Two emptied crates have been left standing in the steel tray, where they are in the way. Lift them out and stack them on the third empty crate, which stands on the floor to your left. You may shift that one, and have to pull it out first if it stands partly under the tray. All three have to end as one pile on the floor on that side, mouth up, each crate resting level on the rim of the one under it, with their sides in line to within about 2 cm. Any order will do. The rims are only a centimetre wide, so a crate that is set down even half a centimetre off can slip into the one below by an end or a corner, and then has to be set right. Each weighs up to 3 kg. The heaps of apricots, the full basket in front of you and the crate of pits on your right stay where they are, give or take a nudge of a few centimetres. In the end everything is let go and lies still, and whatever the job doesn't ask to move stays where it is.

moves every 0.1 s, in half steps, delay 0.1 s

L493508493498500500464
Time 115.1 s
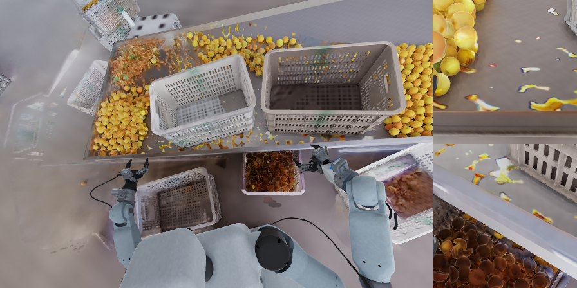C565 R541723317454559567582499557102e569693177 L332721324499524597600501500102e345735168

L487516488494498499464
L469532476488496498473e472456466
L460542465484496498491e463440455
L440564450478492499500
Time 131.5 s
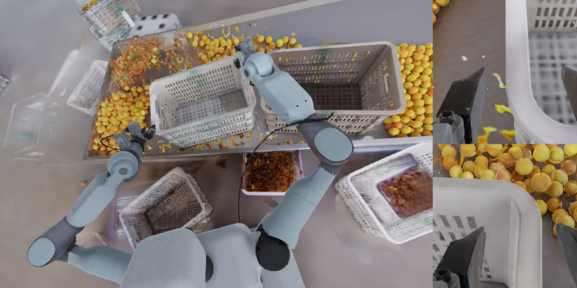C565 R483683428476561575596501529046e548646293 L369683349486561578598500517046e319643225

R520554521489506493500 L487558541486498498500
R511560509492502497500 L491560523492498499500
R505558505 L497558510e505498509
R506544501e492488499 L500544500e502494500
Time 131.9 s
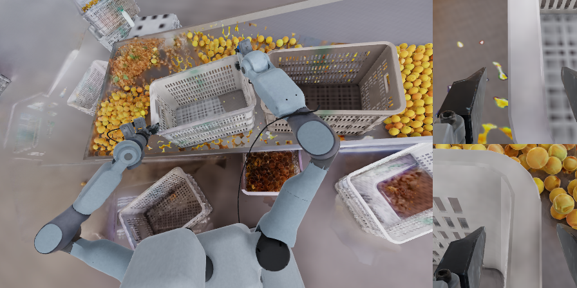C565 R484693431480567571596500527046e541641296 L367695356487567573598500518046e322643232

R502532498e488478497 L501528496
R502512500500500498460 L502516496498502500460
R500504500500500500460 L503516494496502499460
R500500500500500500465 L499516494496500499464
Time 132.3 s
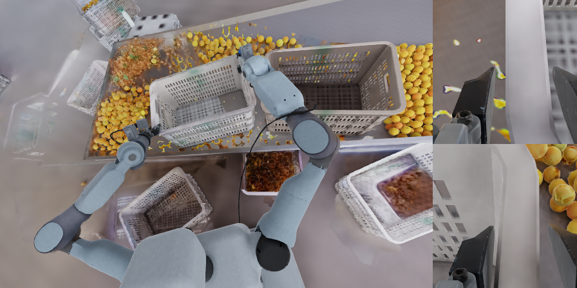C565 R485699431480568571596500527035e539639296 L368698357487567573598499518036e322642232

R506500501500500498485 L501516494496500499483
R504500501500500500485 L501514494498500500487
R504500501500500500485 L501514494498500500487
L501514494496500499487
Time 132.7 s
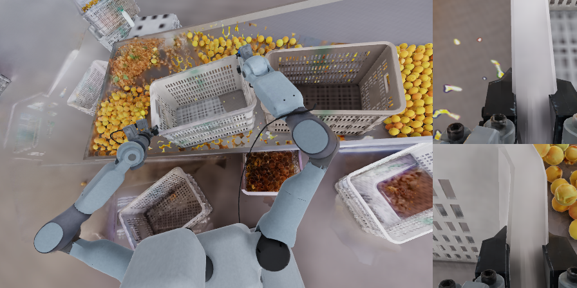C565 R484699431480568571596500527016e539639296 L367698357487567573598499518014e322642232

L501514494
L501514494
L501514494
L501514494
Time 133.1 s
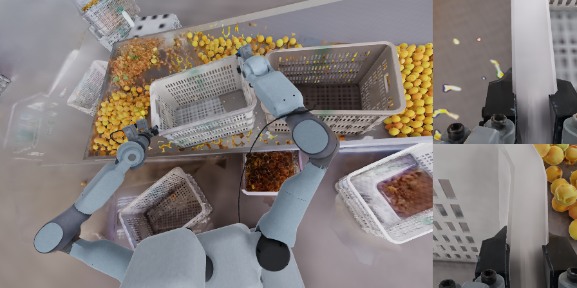C565 R485699431480568571596500528016e539639296 L368698357487567573598499518013e322642232

L501514494
L501514494
L501514494
L501514494
R504496501 L501512494
R504494501 L501508494
R502480500 L501496494
R502468500e485468492 L499482494
R499444504e479454489 L496458498
R499420506 L492434503
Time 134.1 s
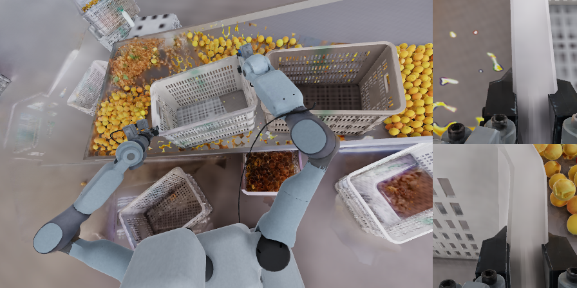C565 R485699430481570569596499528016e538636295 L369698355489570571599498517013e322641232

R491394507508500503490 L487408504506498503490e510460483
R483374508511500505490 L482390502510496503490e511456475
R468376498511500505490e479442475 L468394486510494503490
R458390485509498505490e472432468 L461408471508494503490
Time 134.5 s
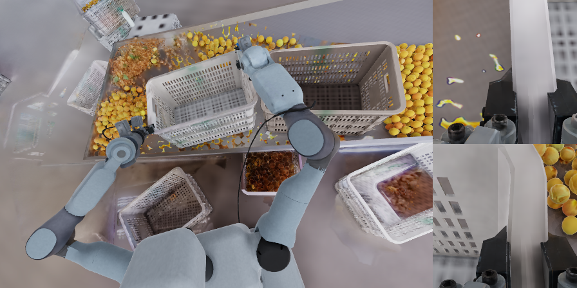C565 R485688428481571568596499528015e536630293 L368686353489571570599499517013e323636228

R444414467508496501490 L448428447506494503490
R435434455508494501490 L446440431506494503490
R420448444508492503490 L436458415508492503490
R413456437508492503490e491450461 L429466406508490503490e469528393
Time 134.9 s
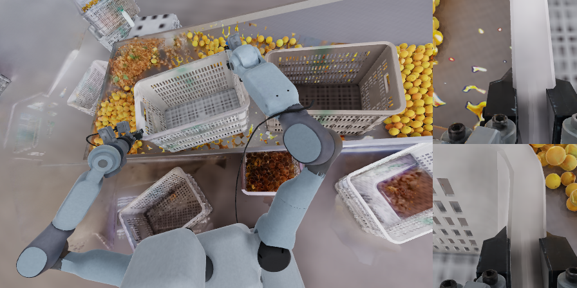C565 R474679419479570568595499531015e533620287 L360678341487571570598499520013e320637216

R408462430508492503490e485448460 L426474400506490503490e474536388
R410464428508494501490 L426476398506490503490
R408464430508494501490 L426476398508490503490
R406464430508492501490 L426478398507490505490
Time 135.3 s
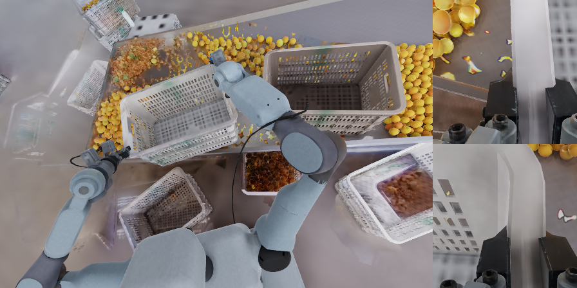C565 R459678406475570567594500534015e531613282 L349677323484571569597499525013e314644198

R408464430508492503490 L445474424507492507490e515502397
R443464460508496503490 L453474442505494505490e548430375
R427464452507492505490 L443474422506494503490e596382329
R396462430505488505490 L421476389506490501490e654356286
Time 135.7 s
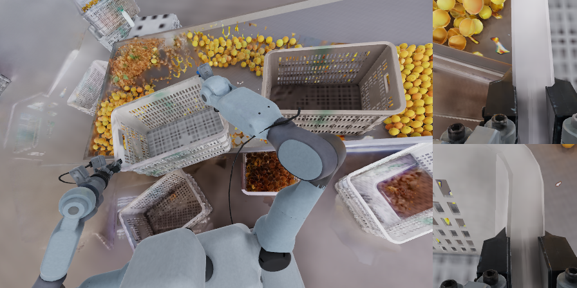C565 R448679393475570567593498536015e529609279 L339678307480570568596500528013e318646177

R370462409505484505490e482490496 L401476360508486499490e698362271
R358466399505482507490e481496504 L393478339509484495490e723390280
R354472395503482508490 L394480333511482493490e721430316
R372478399501484506490 L409480347508482497490e692466369
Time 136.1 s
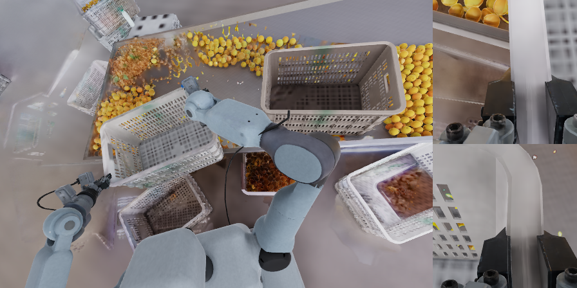C565 R430677379472569566591498541014e526608279 L327677287477570567595501531014e344625150

R394474412505488505490e477500509 L421484375506484501487
R411466426507490505490e486510518 L435486391506488503488
R409472422505490505490 L438486385506488503488e615504454
R412478418505490505490 L440486382503486504490e613506464
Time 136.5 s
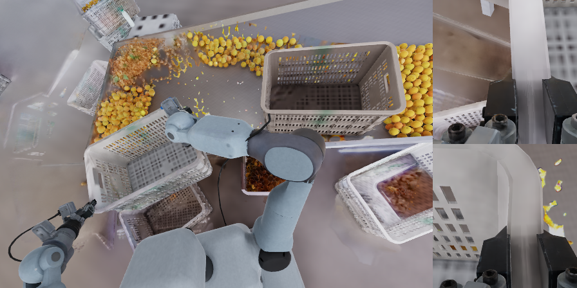C565 R411678360466570563587499549015e520608281 L314678261474570566592498538013e373622131

R414476416505490505490e477532539 L443486380503486504490
R414476414505488505490e474540547 L445484380505486505490
R412478414505488507490 L447484378505484505490e585524479
R412478412505488507490 L447484378505484505490e584512490
